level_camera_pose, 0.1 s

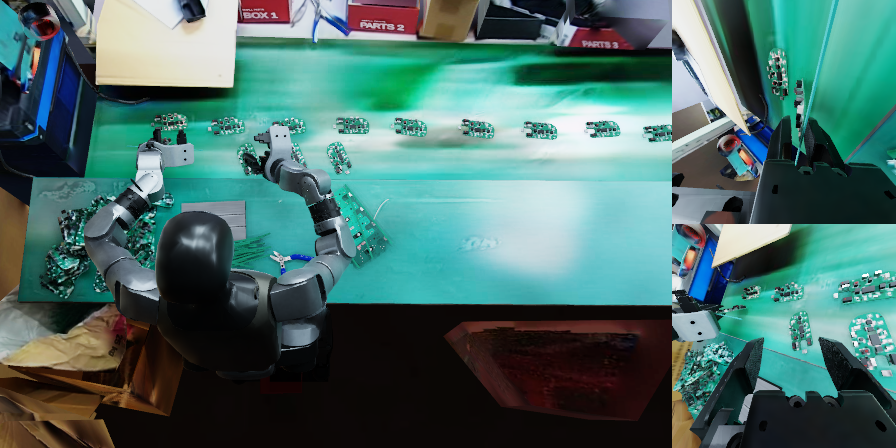R -182 1279 566, -54 62 57, 83 50 25, 60. L -424 1310 610, -20 75 63, -4 64 -77, 11. Camera 1360, 0 95 30, 100 0 0
R455820392446562557583550525060 L394828402480575563496564423011

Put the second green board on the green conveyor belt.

R455820392446562557583550525062 L394829400480575564496564423027
